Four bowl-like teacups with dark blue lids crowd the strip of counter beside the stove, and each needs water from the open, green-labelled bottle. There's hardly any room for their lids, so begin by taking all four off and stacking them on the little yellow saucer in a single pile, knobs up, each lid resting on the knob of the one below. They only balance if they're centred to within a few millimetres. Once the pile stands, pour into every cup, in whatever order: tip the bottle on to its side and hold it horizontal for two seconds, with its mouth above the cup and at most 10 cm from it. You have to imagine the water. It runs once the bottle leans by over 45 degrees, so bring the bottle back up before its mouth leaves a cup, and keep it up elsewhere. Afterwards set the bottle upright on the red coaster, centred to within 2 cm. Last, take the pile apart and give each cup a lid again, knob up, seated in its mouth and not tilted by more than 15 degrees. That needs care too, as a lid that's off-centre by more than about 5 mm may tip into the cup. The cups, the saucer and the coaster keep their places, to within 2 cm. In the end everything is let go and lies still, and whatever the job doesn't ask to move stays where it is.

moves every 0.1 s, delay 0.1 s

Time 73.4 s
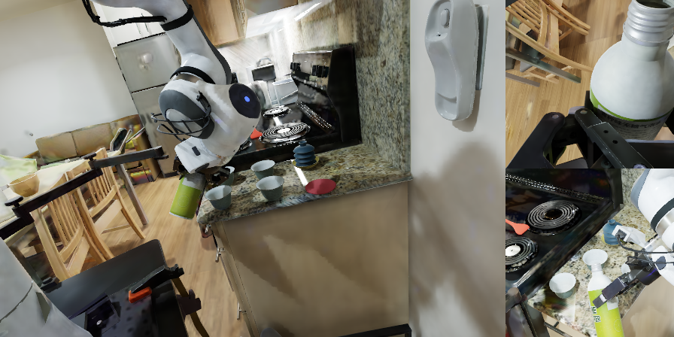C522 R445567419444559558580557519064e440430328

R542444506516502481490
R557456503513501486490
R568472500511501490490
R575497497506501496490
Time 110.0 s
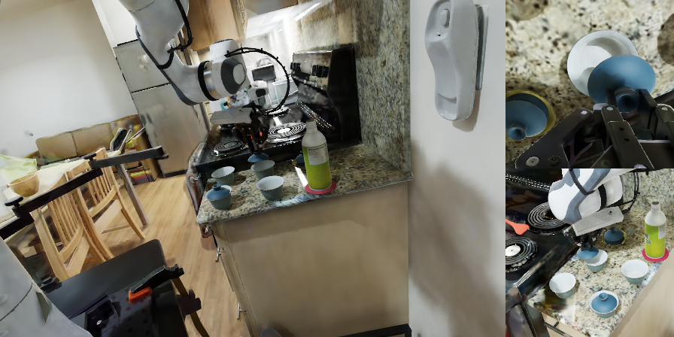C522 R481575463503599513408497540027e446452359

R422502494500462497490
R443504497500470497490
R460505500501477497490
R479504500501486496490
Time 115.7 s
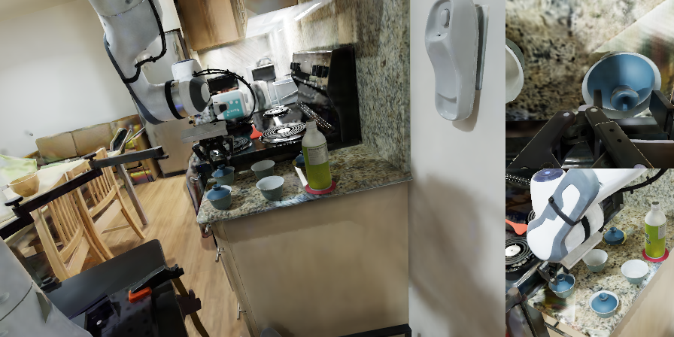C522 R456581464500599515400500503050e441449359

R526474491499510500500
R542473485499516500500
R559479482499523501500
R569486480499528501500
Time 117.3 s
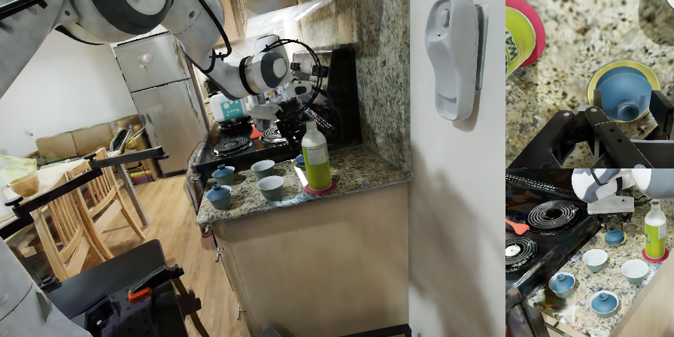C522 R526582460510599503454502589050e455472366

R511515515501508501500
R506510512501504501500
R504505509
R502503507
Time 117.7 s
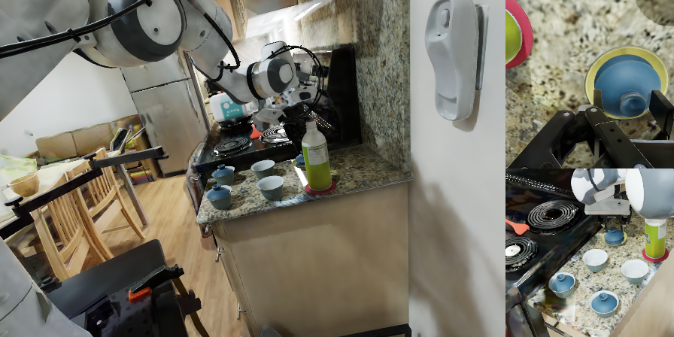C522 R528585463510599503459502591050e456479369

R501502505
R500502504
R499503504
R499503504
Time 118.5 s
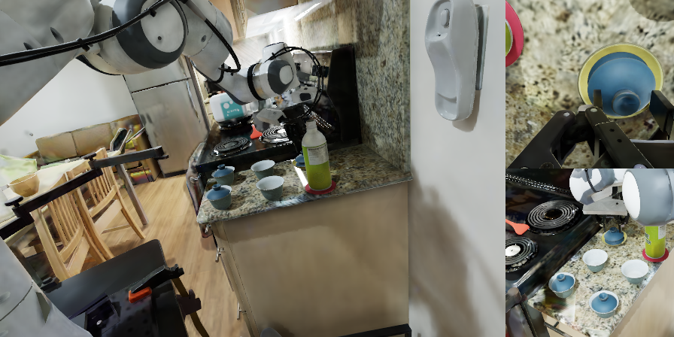C522 R528586465510599503460501592050e456482370

hold
hold
hold
hold
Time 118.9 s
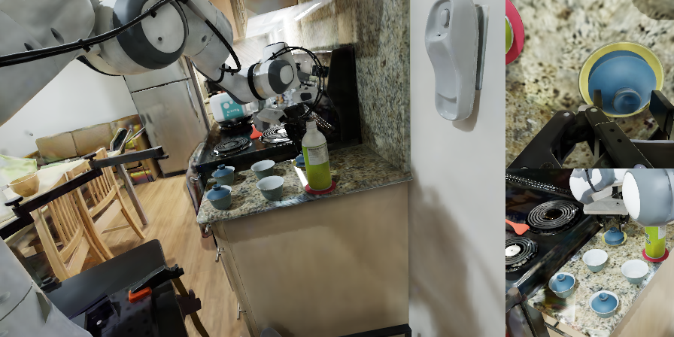C522 R528586465510599503460501592050e456482370

R499500499500501500460
R499500499500501500460
R499500499500501500460
R499500499500501500463
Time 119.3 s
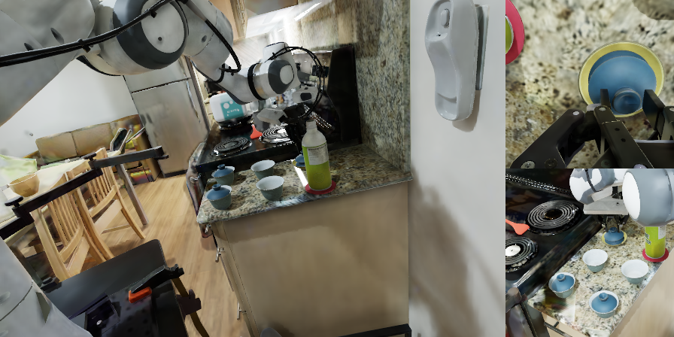C522 R528586465510599503460501592028e456482370

R499500499500501500472
R499500499500501500473
R499497499500501500473
R499494499
R498485497
R497475496
R485468482
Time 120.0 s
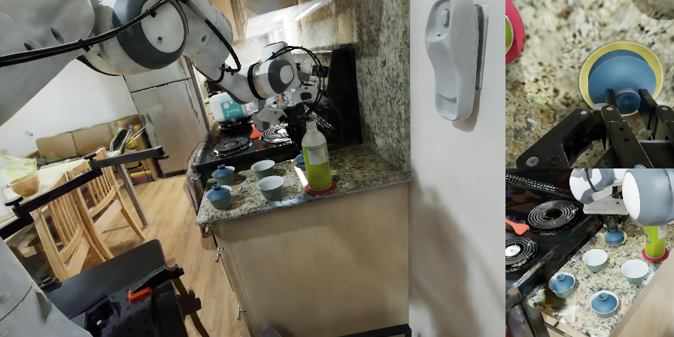C522 R529584465510599504460500592027e455480369

R473464467
R456470445
R444475430
R435484417
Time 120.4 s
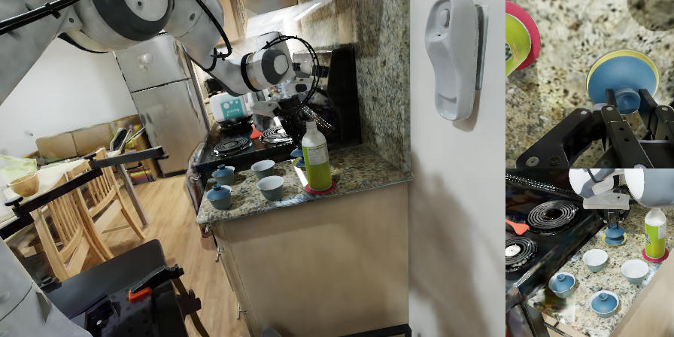C522 R523576459510599505460500592027e452467365

R426494405
R422508401
R422517402497499501490
R436517420
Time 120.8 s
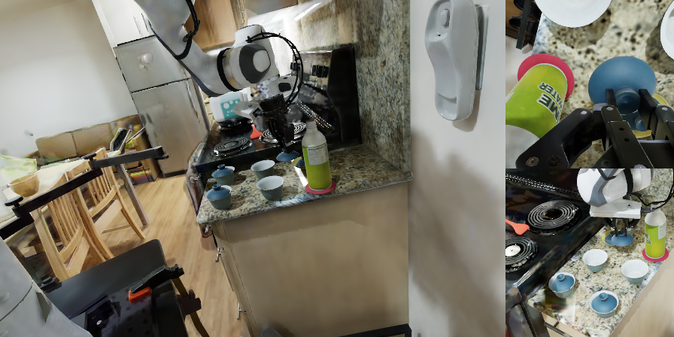C522 R507576438509600503461500592027e445448355

R453508441
R471499463
R483495479502499497490
R491493489502499497490
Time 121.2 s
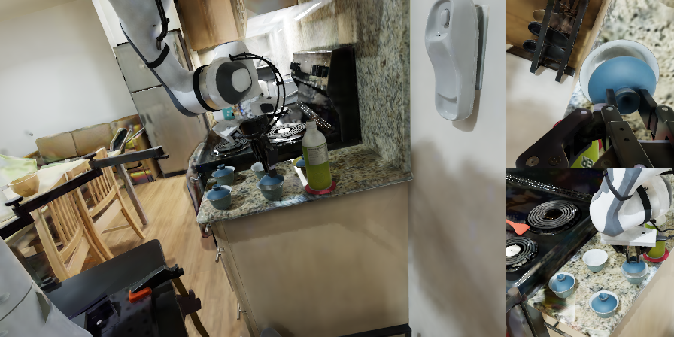C522 R497580424508600502461501592027e441440350

R496493494502499497490
R497494497502499497490
R498494498502499497490
R498494498502499497490
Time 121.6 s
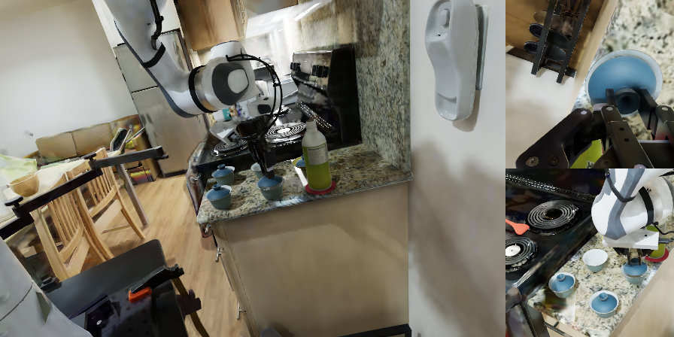C522 R496579423508600503461500592027e440439348

R498495498
R498496498
R499497499
hold
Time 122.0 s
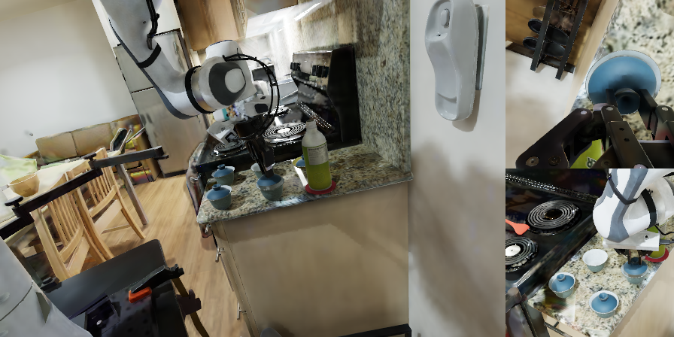C522 R495578423510599504460500592027e439438347

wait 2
R501502501
R501502501
R501502501
R501502501
R501502501
R501502501
R501505502
R502509504
R502511504
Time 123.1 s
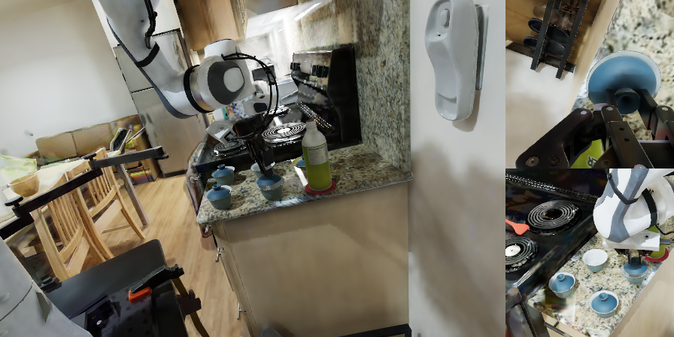C522 R495578423510599504460500592027e439438347

R503512505
R503510505
R504508505
R504505505
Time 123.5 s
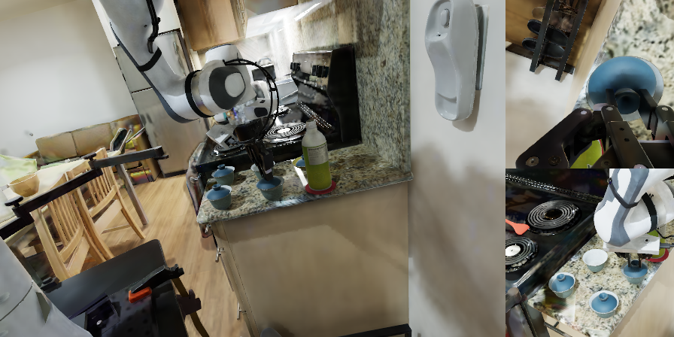C522 R495581422510599504460500592027e440439348

R505503505
R504503504
R504503504
R504503504
R504503504
R503502503
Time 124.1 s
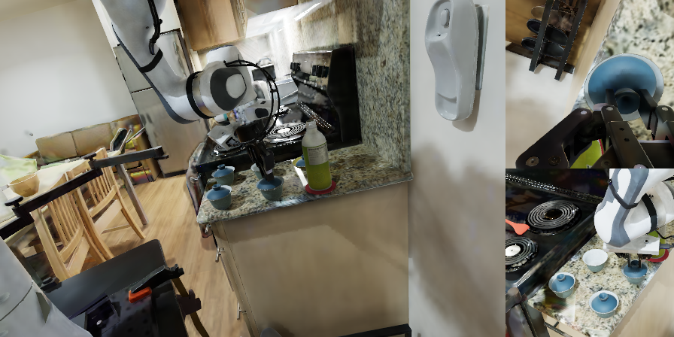C522 R495581423510599504460500592027e440439349

R501501502
hold
hold
hold
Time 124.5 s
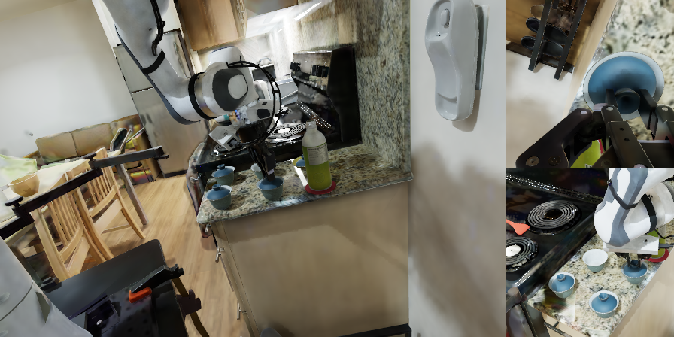C522 R496582424510599505460500592027e441440349

hold
R499499500499500500523
R499500500499500500523
R499500500499500501523
R500500499500500501515
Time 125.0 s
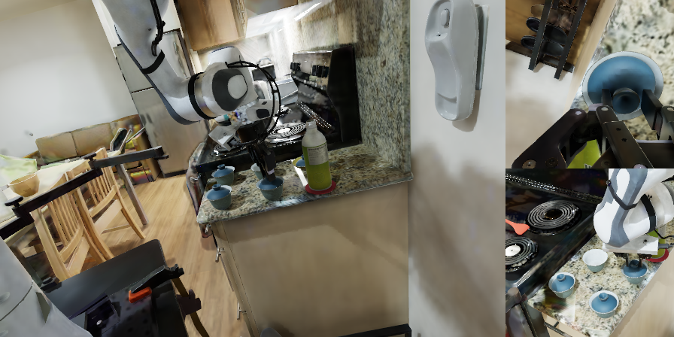C522 R496582424511599504460500592044e440440349

R500500498500500501506
hold
R500497498
R500494498
R503486502
R505479506
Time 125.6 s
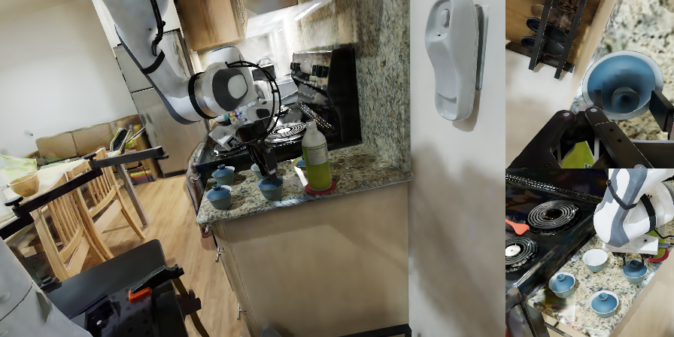C522 R496581424511599504460500592050e440440349

R516476521
R525476534
R538483552
R548493566
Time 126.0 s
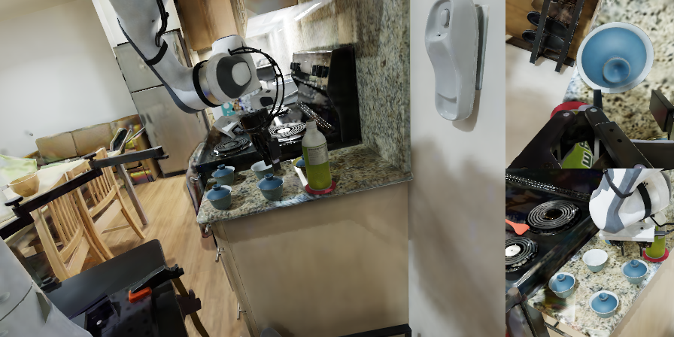C522 R503574431512599504461501592050e442443351

R555509575
R559522580500499503500
R554534574500499503500
R548541569501499503500
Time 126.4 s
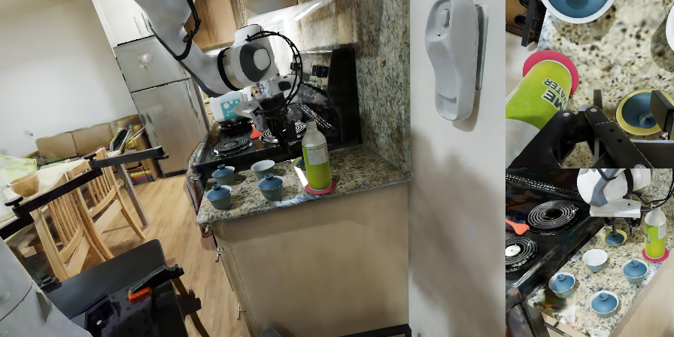C522 R518575449512599502462502592050e449456360

R537541557502498502500
R527539545502498502500
R516531532502498502500
R509524523502498502500
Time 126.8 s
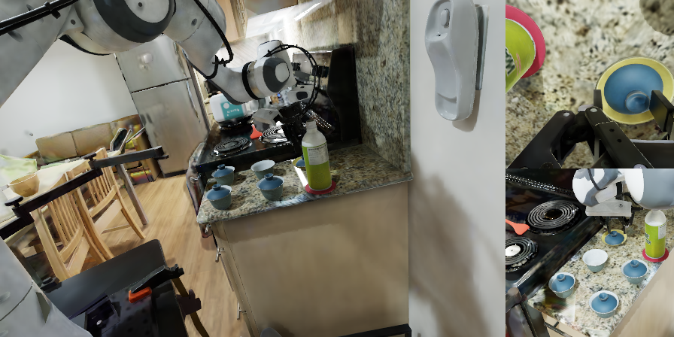C522 R527586460511599502462503592050e455475368

R504513516502498502500
R501506512502498502500
R499501509502498502500
R498499508501498502500
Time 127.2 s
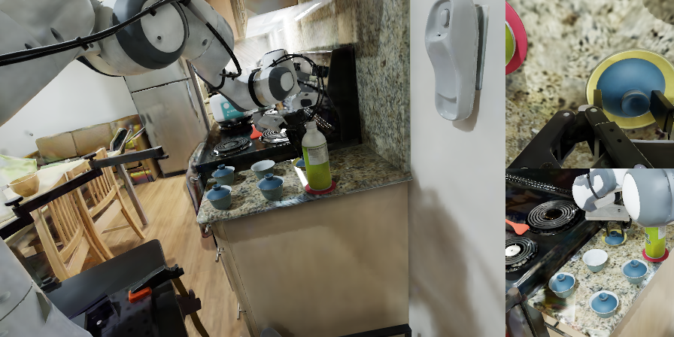C522 R529590463512599503462502592050e456483370

R497499507
R497499506501498502500
R497500505
R498501503
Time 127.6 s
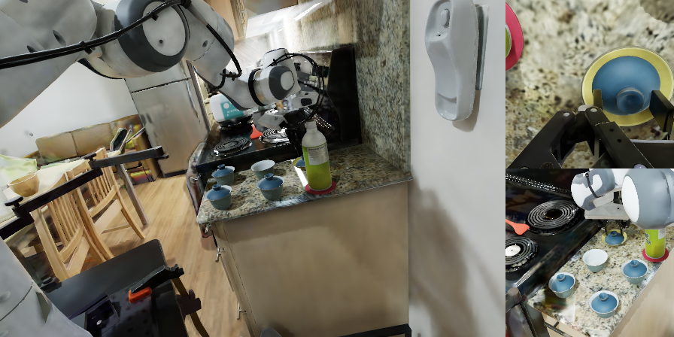C522 R528590464510599503460501592050e456484370

hold
hold
hold
hold
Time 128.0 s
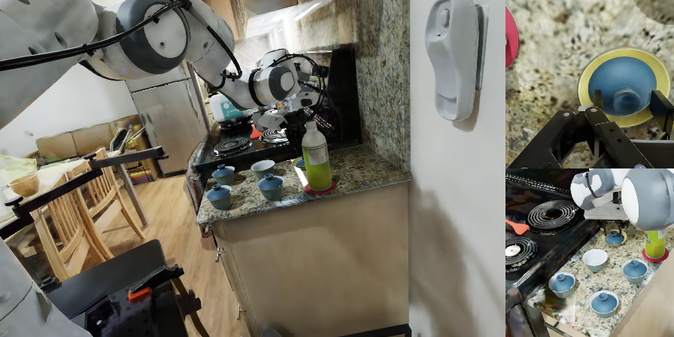C522 R528590465510599504460501592050e456484371

hold
R500499499500501500460
R500499499500501500460
R500499499500501500460
R500499499500501500463
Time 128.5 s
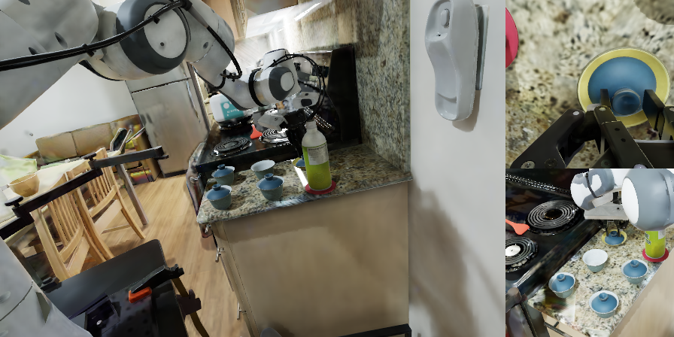C522 R528590465510599504460501592028e456484371

R500499499500501500472
R500499499500501500473
R500496499500501500473
R500493499
R498484498
R495475498
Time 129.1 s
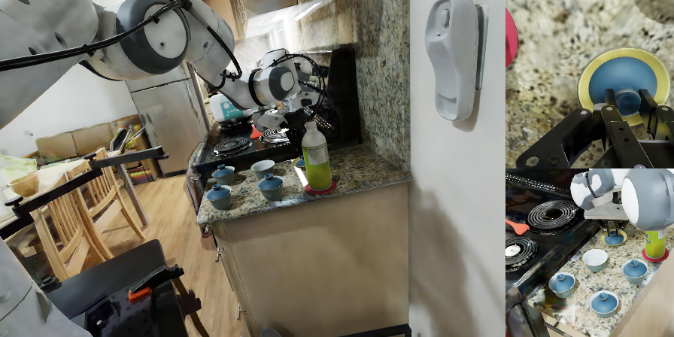C522 R528589465510599504460500592027e455483371

R479466495
R461460491
R434460485
R414460479
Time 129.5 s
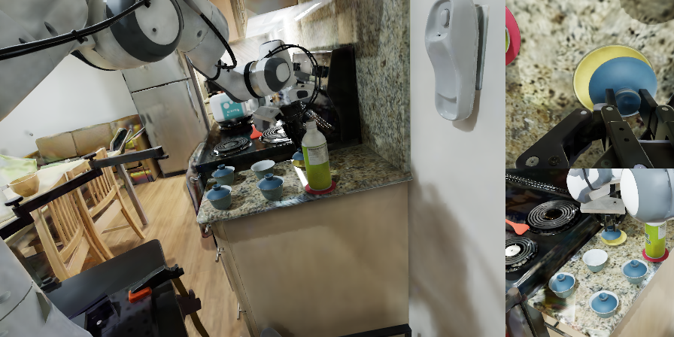C522 R522581466509599504460500592027e452475370

R409472475
R412483471
R434499470
R455512472
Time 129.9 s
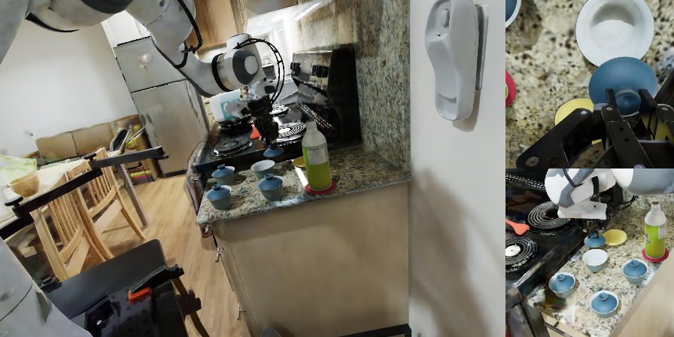C522 R497575464507600503460500592027e444460367

R478513477
R492511482501500497490
R499504487501500497490
R501498491501500497490
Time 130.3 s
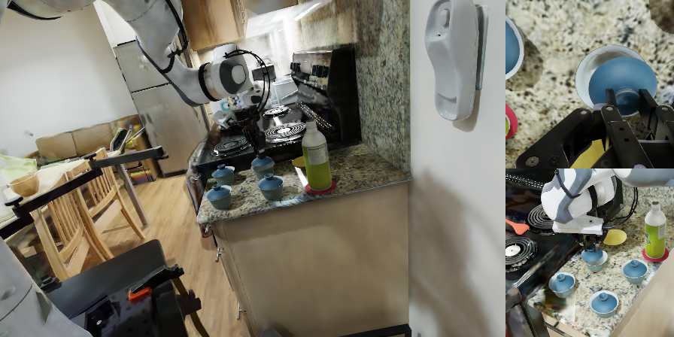C522 R491579460507600503461500592027e441456366

R501496493501500497490
R501495494502500497490
R501495493502499497490
R501496493501499497490
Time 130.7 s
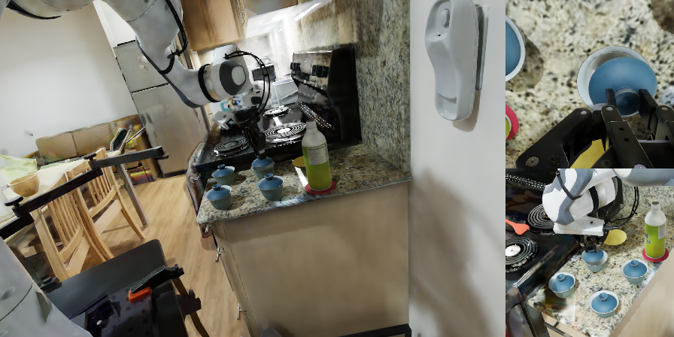C522 R492579460508600504461500592027e441455366

R500498493
R500499496
hold
hold
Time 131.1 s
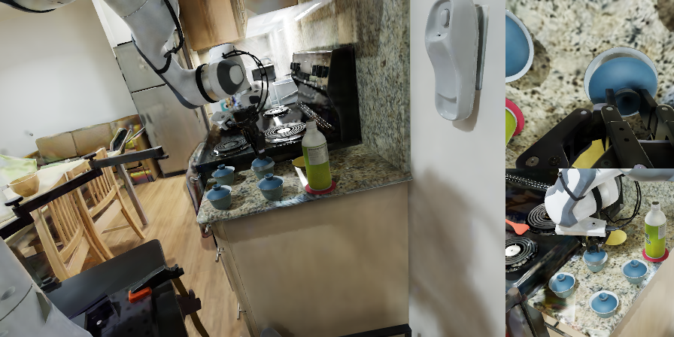C522 R492578458510599504460500592027e440453364

R501501501
R501501502
R501501502
R501501502
R501501502
R501501502
R501501502
R501501502
R501505502
R501508502
R501511502
R501512502
R501511502
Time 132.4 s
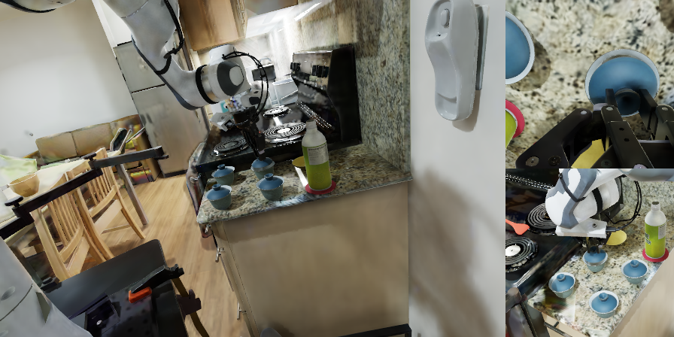C522 R491579458510599504460500592027e440453365

R501509502
R501506502
R501504503
R502503503
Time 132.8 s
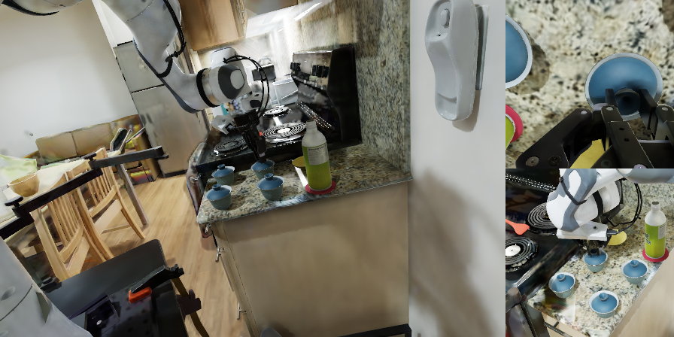C522 R491581458510599504460500592027e441454365

R502503503
R502503503
R501503503
R501502503
R501502502
hold
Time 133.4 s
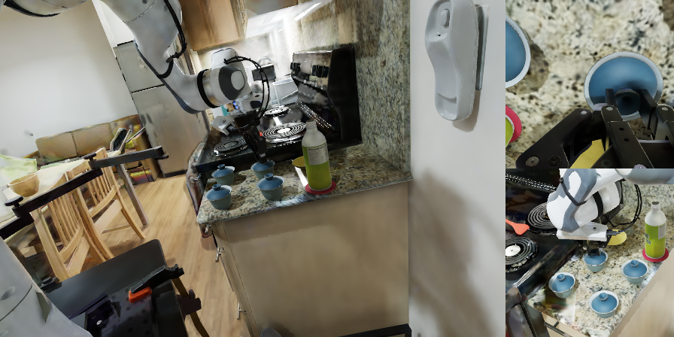C522 R492582458510599504460500592027e441455365

hold
hold
hold
hold
R499500499500500500523
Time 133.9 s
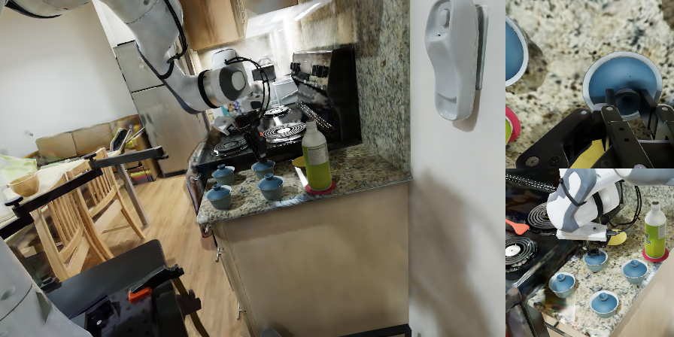C522 R492582458510599504460500592027e441455366

R499500499500500500523
R499500499500500500523
R499500499500500500515
R499500499500500500506
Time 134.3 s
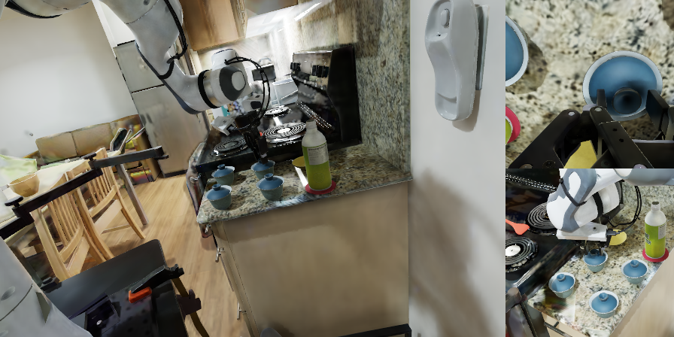C522 R492582458510599504460500592051e441455366

hold
R500497499
R500494499
R500484499
R500474499
R499457499
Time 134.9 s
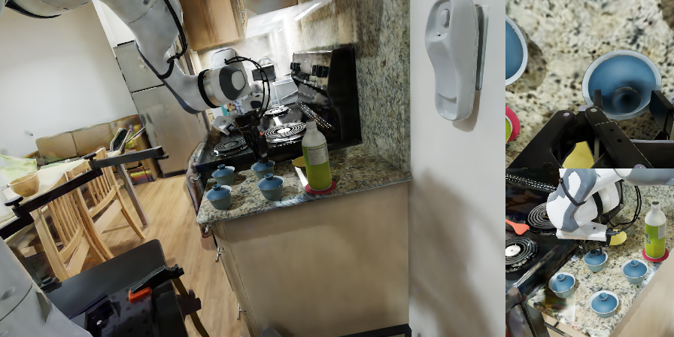C522 R492580459510599505460500592050e440454365

R498444496
R496441494
R494443493
R492457493498500503500
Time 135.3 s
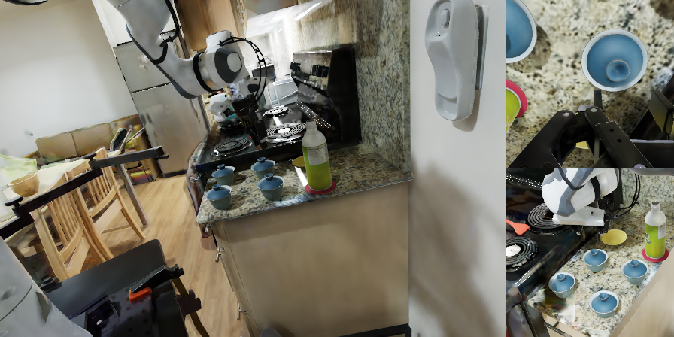C522 R494566460512599506461500592050e438449362

R491469493498500503500
R491483493498499503500
R491492494498499504500
R491496494498499504500
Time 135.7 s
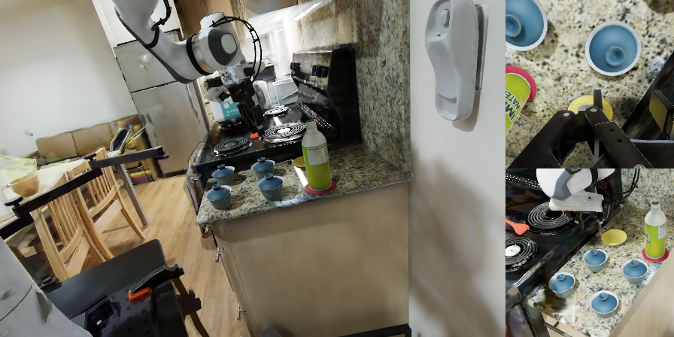C522 R494559460513599505461500592050e437446359

R491497494498499504500
R491497495499499504500
R491497495499499504500
R493496496499499503500
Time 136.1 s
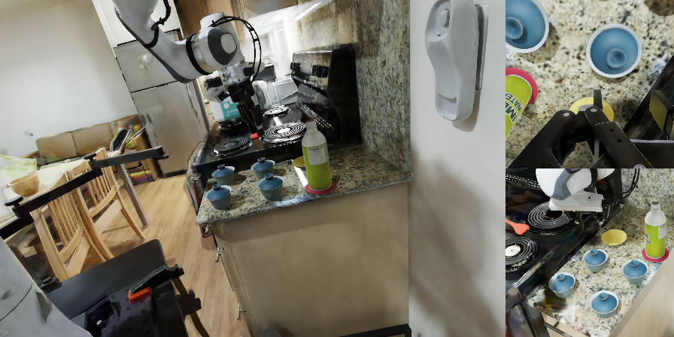C522 R493559459512599504461500592050e437445359

R495496496
R498497497
R499498498
hold
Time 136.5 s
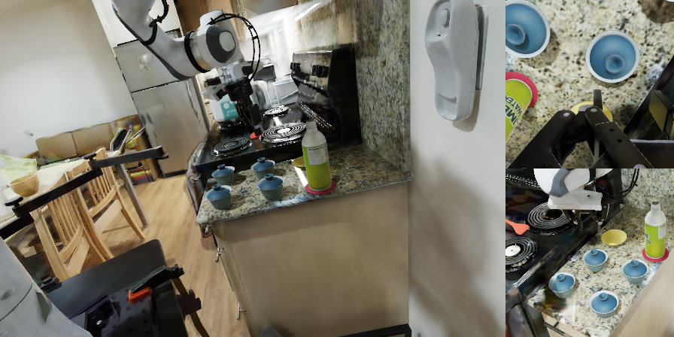C522 R492558459510599504460500592050e436445359

R500501498
R500502499
hold
hold
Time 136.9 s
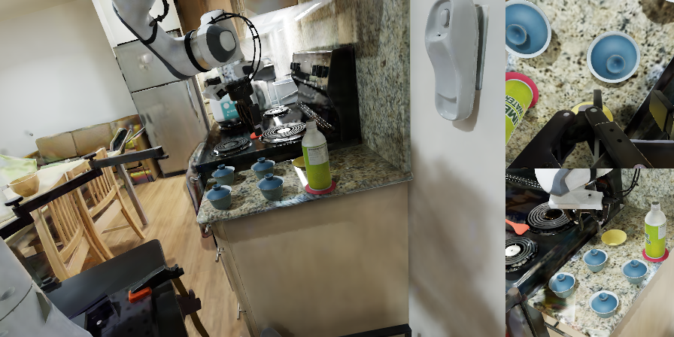C522 R492558458510599504460501592050e437445358

hold
hold
hold
hold
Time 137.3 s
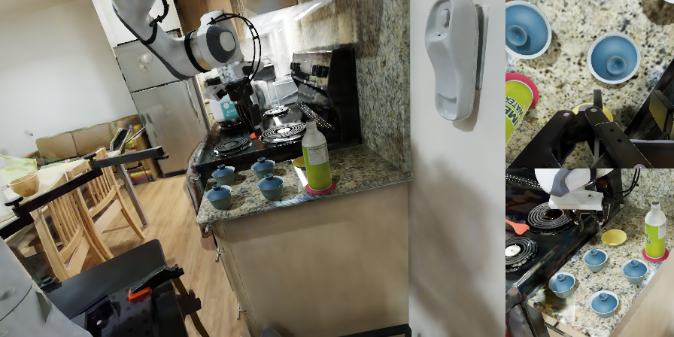C522 R492558458510599504460501592050e436445358

hold
hold
hold
hold
